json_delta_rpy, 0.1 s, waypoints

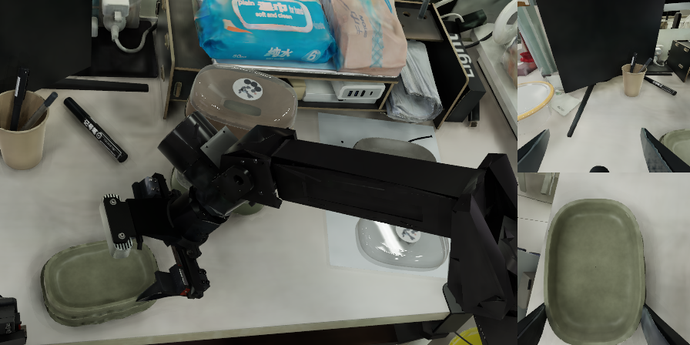R 314 114 37, -8 53 -84, 98 17 2, 82. L 244 328 142, 98 12 -13, 12 -99 -4, 88. Camera -105 192 772, 59 -27 -76, -17 -96 21

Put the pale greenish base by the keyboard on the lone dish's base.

{"right": {"position": {"x": 0.8, "y": -1.0, "z": -3.4}, "rotation": {"roll": -0.4, "pitch": -0.1, "yaw": -0.2}, "grip": 1.00}, "left": {"position": {"x": 0.0, "y": -0.1, "z": 0.2}}}
